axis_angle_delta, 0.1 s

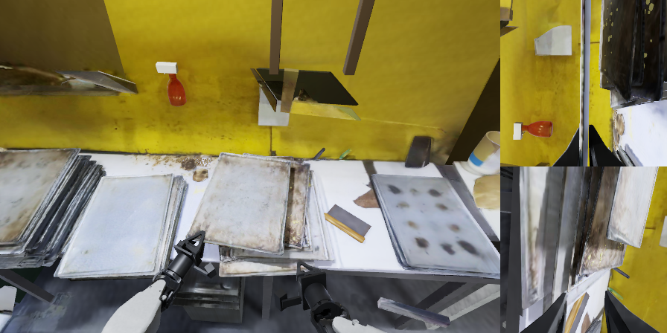R 461 -75 136, 86 18 -47, 46 10 88, 31. L 583 232 130, 89 -46 1, 1 -1 -100, 6. Base. Camera 157 60 858, 71 1 -70, -1 -100 -2

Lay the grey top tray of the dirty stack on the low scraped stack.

right position: 1.1 0.5 0.0; rotation: 0.17 0.51 0.85 0.5; gripper: 3.2
left position: -0.2 1.0 0.2; rotation: -0.96 -0.26 0.11 0.7; gripper: 0.0
base: 0.0 0.0 0.0
